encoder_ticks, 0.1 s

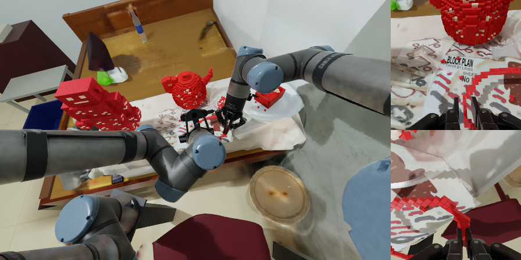R joints 117 -53 80 -93 -71 37, 428 64 54, -50 12 -86, -25 -97 1, 8. L joints -122 -98 -137 -19 126 -56, 382 190 81, 49 38 -78, 51 -86 -10, 21. Camera 121 27 654, 42 25 -88, 27 -95 -14
3376,1448,2958,995,1244,2468,8,660,934,484,1827,3480,1410,21

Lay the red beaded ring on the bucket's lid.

3376,1448,2958,995,1244,2468,0,659,938,485,1822,3478,1409,21
